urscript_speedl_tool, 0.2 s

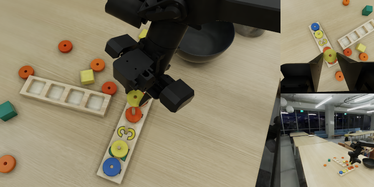R -10 462 225, -33 89 -31, -69 0 73, 32. Camera 549, -1 89 45, 100 1 0

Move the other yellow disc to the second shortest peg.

speedl(in_tool([0.043, -0.023, 0.036, 0.04, 0.02, -0.11]), a=5)
rq_move(176)
